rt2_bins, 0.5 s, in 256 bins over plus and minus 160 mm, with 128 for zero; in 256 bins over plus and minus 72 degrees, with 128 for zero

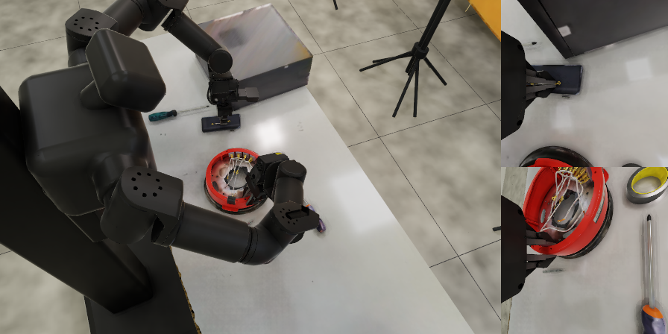R 302 -50 67, -34 6 -94, 5 -100 -8, 18. L 348 317 33, -4 6 -100, -24 -97 -5, 2. Camera 81 -566 1189, 21 48 -85, 92 -39 0

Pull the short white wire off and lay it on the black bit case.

0 128 128 128 128 128 128 255 127 128 127 128 128 128 220
